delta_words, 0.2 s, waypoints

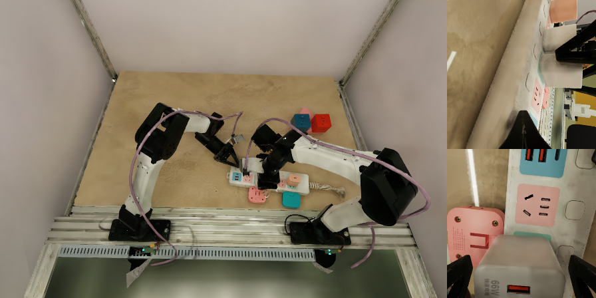R 152 774 334, -19 98 -1, 3 2 100, 75. L 73 799 400, 76 37 -53, 19 -91 -37, 0. Camera 838, 2 86 51, 100 -2 0

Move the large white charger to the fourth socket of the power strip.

R close 39 L left 5 down 13 away 1 tipaway 2 tipleft 4
